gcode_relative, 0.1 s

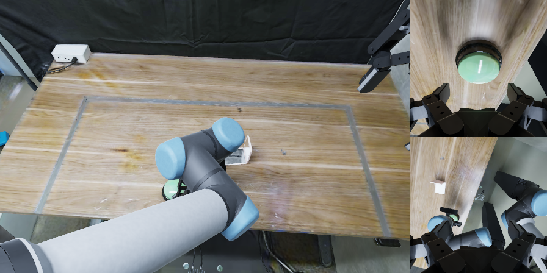R 311 -229 539, -4 13 -99, -94 -34 0, 85. L 394 92 74, -7 49 -87, -99 -14 0, 85. Camera 104 -12 794, 54 3 -84, 5 -100 0

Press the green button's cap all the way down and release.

T1 G91 G1 X0.0 Y0.0 Z0.0 A0.0 B0.0 C0.0 S84.8
T2 G91 G1 X0.0 Y0.0 Z0.0 A0.0 B0.0 C0.0 S81.0
